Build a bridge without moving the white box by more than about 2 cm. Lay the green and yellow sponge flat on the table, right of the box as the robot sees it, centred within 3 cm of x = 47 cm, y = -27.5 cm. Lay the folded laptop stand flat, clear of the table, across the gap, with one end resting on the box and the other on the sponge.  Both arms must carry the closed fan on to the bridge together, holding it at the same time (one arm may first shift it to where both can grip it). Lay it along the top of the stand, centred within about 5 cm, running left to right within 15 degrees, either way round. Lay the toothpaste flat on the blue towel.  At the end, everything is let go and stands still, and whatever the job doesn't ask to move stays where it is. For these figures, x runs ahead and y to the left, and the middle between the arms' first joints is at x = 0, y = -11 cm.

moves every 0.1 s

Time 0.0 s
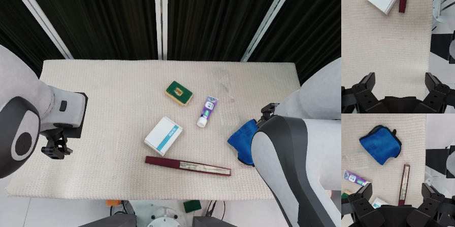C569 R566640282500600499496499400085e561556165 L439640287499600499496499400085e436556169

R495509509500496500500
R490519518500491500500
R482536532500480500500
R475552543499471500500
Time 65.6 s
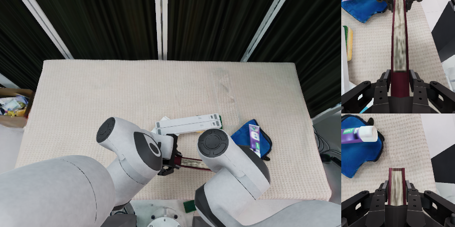C569 R555693272533594495484500401027e559548199 L513692279556582490484500401031e449550221

R502477544500492501490 L500475533500492501490
R501477563500488502490 L500474545501487502490
R500479577500486502490 L499476553501484502490
R499488585499484502490 L499484559501482503490
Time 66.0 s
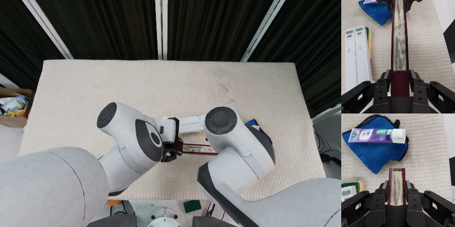C569 R557687289531595500496501400027e560548205 L514685291555583496494500400031e447550222

R498496588499484502490 L498492562500481504490
R497505582498487502490 L499500560500484504490
R497511575498489502490 L499506557500487505490
R498519558498494501490 L499516547500491504490
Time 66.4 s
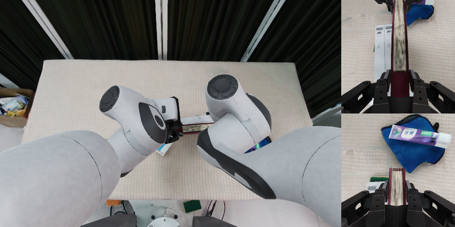C569 R557687311528596504511501401027e559551221 L514683306553585505509500400031e453552225

R498523544499497501490 L500524537500494502490
R499523528 L499526524500496501490
R500520518 L500526515
R500513512 L500519510
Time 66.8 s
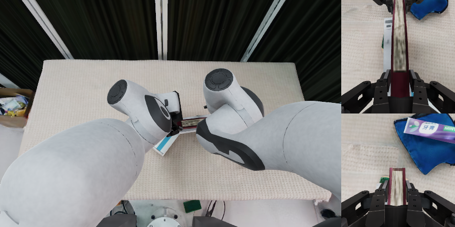C569 R556695318527596503515499401027e559554233 L514690312550586505511499401031e463556229

R500506509 L500514508
R500500508 L499508508
R499497508502502499490 L499506508502499498490
R499496508502502499490 L498504508502499498490
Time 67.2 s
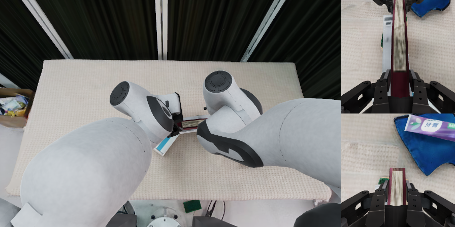C569 R557698318527596503515498401027e559556235 L515692312550587504511498401031e465557231

R499496508502502499490 L498504507502498498490
R498495508 L498504507502498498490
R498495508 L498504507502498498490
R498495508 L498503507502498498490
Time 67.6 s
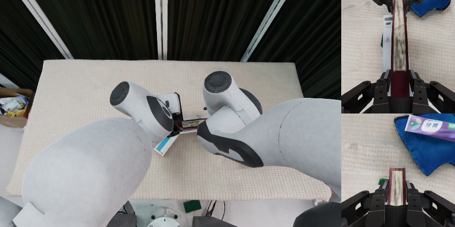C569 R557698318527596503515499401027e559556236 L515693312550586504511498401031e465557231

R498495508 L498503507502498498490
R498495507501502500533 L498503506502498499528
R498496505501502500533 L498503504501499500528
R498496502501502500533 L498503502500499500528
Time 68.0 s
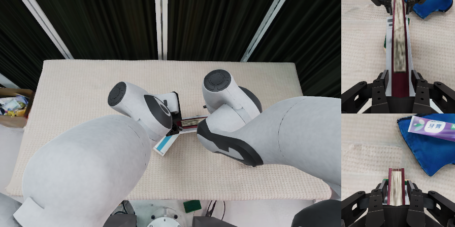C569 R557697320528596504514500401042e559556236 L514692314552585506512500401046e465557232

R498497500500502500524 L498504500500499501519
R499496500500501500512 L500504498499499501508
R498496500 L501504497
R498497499 L501503497
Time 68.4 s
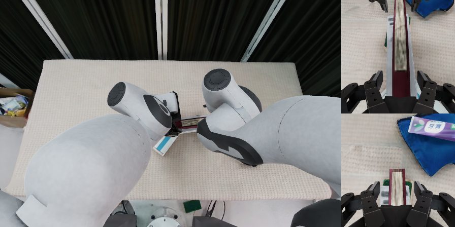C569 R557697320528596504513500401060e559556236 L514693314552585506512500401060e466558232

R498497499
R498498498
R498498498
R498498498
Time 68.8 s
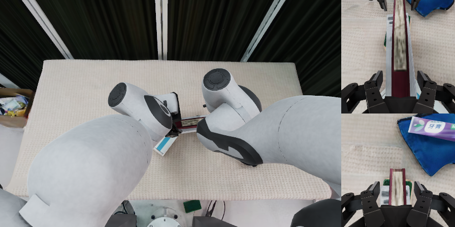C569 R557697320528596504513500401060e559556236 L514694314551586506512500401060e466558232

R498498498
R499498498
R500498499
R500498499
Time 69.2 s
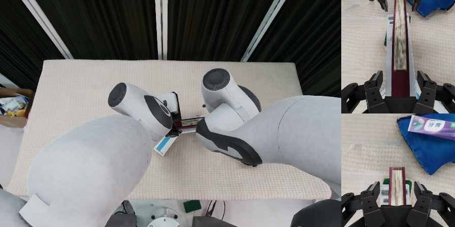C569 R556697320528596503513500401060e559556236 L514694314551586506513500401060e466558232

R501498499
R501498499
R501498499
hold
hold
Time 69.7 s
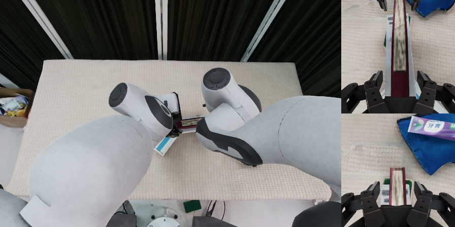C569 R556696320528596504513500401060e559556236 L514694314551586506513500401060e466558232

hold
R500501498
R500501498
R500501498
R500501498
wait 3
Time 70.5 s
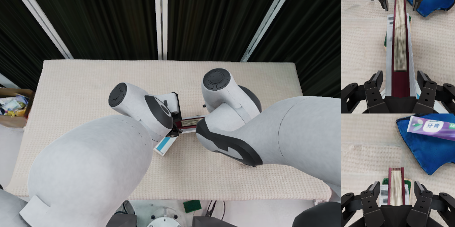C569 R556697320528596503513500401060e559556235 L514694314551586507513500401060e466558232

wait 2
R497489500 L494490499
R493478500 L488480498
R488457498500500500525 L477461496500500500525
R484439497500500499525 L468445492500500499525
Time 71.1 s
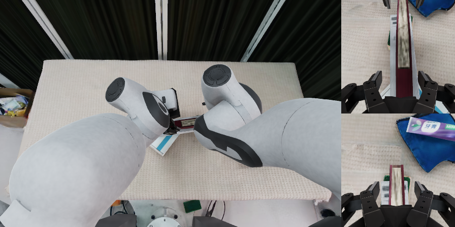C569 R554691320527596503513499401067e559554231 L511689316549587507513500401068e461556230

R498426495501500499524 L458433485500500498523
R514420494501500499511 L451426478500500496511
R542436491 L451433473500500495500
R564455489 L452442471500500495500
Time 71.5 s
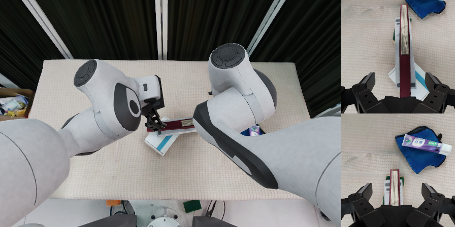C569 R558669318528596504513500401085e560549215 L497669315549587507514500401085e438550220

R572476488 L461457471500501496500
R571489487 L469470474500501497500
R554495490 L482484481
R540496494 L491495486
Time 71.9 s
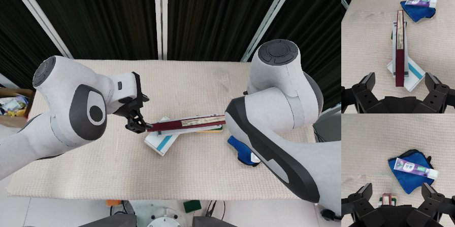C569 R577663314527596502512499401085e562548207 L489659311553585508514500401085e422549209

R521497499 L497501490
R510499502 L498504492499502503500
R504500503 L498503493499501503500
R503500503 L497503495
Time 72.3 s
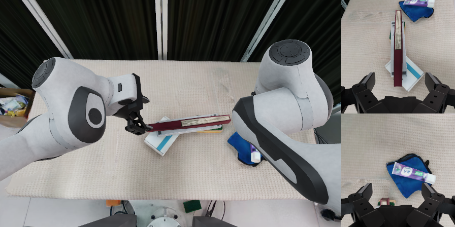C569 R582663313527596502512498401085e563548206 L489659309552585507513500401085e421550208

R503500503 L496502496
R503500504 L496502497
R503500503 L497501498
R503500502
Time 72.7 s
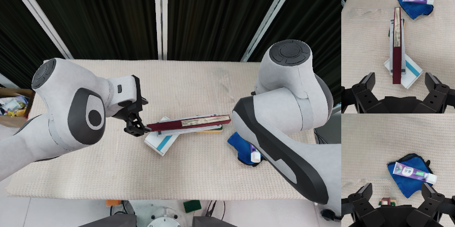C569 R582663313527596503512499401085e563548206 L487660308551586506513500401085e421549207

R503501501
R503500501
hold
hold
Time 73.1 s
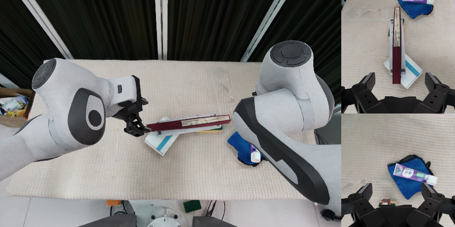C569 R583663313527596503513500401085e563548206 L487660308551586506513500401085e421549207

hold
hold
hold
hold
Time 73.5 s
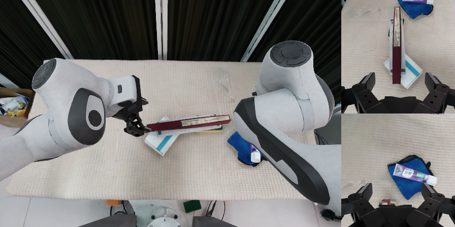C569 R583663313528596503513500401085e563548206 L487660308551586506513500401085e421549207

hold
hold
hold
hold
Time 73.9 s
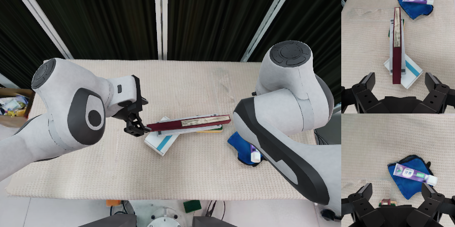C569 R583663313528596503513500401085e563548206 L488660308551586507513500401085e421549207

hold
hold
hold
hold
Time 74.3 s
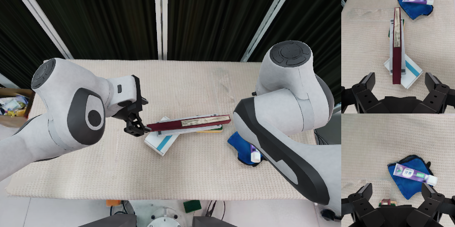C569 R583663313528596503513500401085e563548206 L488659308551586506513500401085e421549207

done
